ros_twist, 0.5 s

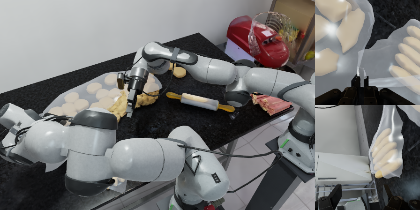R 444 345 167, -68 63 -38, 37 -15 -92, 70. L 463 639 65, -9 -45 -89, -84 -45 31, 9. Camera -327 629 1057, 61 -34 -72, -49 -87 0

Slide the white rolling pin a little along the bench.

right_twist: {linear: {x: -0.001, y: -0.001, z: -0.001}, angular: {x: 0.00, y: 0.00, z: 0.00}}
right_gripper: {position: 0.070}
left_twist: {linear: {x: -0.014, y: -0.013, z: -0.014}, angular: {x: 0.00, y: 0.16, z: -0.02}}
left_gripper: {position: 0.000}
